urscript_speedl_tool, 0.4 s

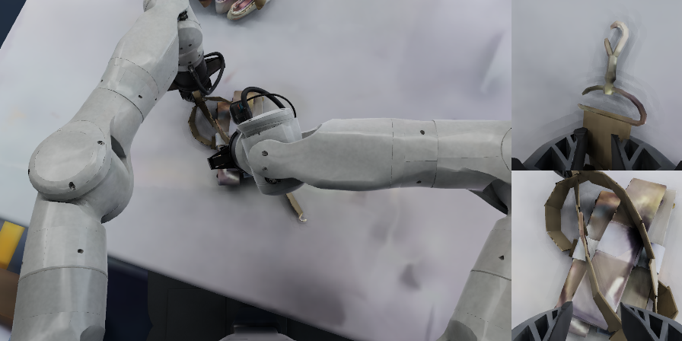R -25 744 221, -22 93 29, 92 11 37, 34. L -127 852 382, 4 100 -9, 90 0 43, 13. Camera 869, 0 97 24, 100 0 0

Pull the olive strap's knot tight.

speedl(in_tool([-0.091, 0.062, -0.032, -0.05, -0.21, -0.19]), a=5) # right
rq_move(145) # right
speedl(in_tool([0.000, 0.000, 0.000, 0.00, 0.00, 0.00]), a=5) # left
rq_move(255) # left
